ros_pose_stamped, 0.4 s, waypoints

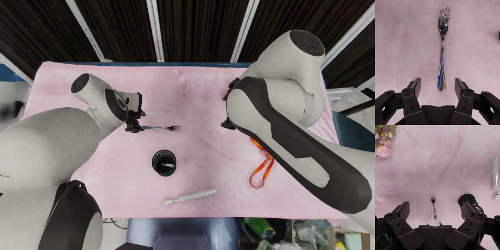R 593 -31 264, -2 28 -96, -100 -5 1, 85. L 590 285 58, 8 -32 -94, -99 -16 -3, 55. Camera 303 38 867, 35 6 -93, 17 -99 -1
right_pose: {position: {x: 0.5933, y: -0.0313, z: 0.2637}, orientation: {x: -0.715, y: 0.684, z: 0.105, w: 0.095}}
right_gripper: {position: 0.0848}
left_pose: {position: {x: 0.5902, y: 0.2853, z: 0.0582}, orientation: {x: 0.749, y: -0.641, z: 0.137, w: 0.099}}
left_gripper: {position: 0.0551}

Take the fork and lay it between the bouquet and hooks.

right_pose: {position: {x: 0.5933, y: -0.0313, z: 0.2637}, orientation: {x: -0.715, y: 0.685, z: 0.105, w: 0.094}}
right_gripper: {position: 0.0847}
left_pose: {position: {x: 0.5799, y: 0.2957, z: 0.1340}, orientation: {x: 0.751, y: -0.640, z: 0.125, w: 0.107}}
left_gripper: {position: 0.0850}
